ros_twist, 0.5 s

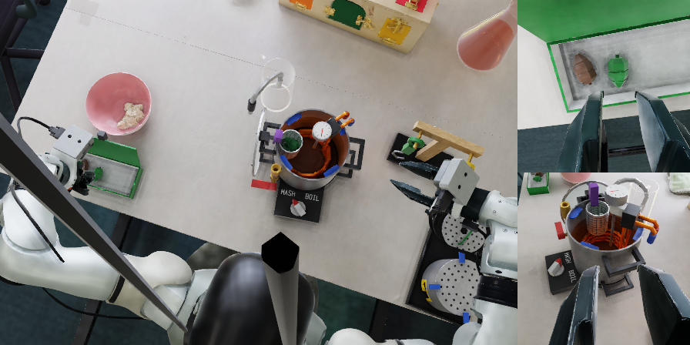R 306 -137 211, 13 90 -42, 99 -14 0, 26. L 118 404 58, 21 -2 -98, -7 -100 0, 23. Camera 87 24 936, 18 7 -98, 38 -92 0

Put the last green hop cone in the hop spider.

right_twist: {linear: {x: 0.000, y: 0.000, z: 0.000}, angular: {x: 0.00, y: 0.00, z: 0.00}}
right_gripper: {position: 0.026}
left_twist: {linear: {x: 0.011, y: -0.005, z: -0.038}, angular: {x: -0.01, y: 0.00, z: 0.06}}
left_gripper: {position: 0.023}
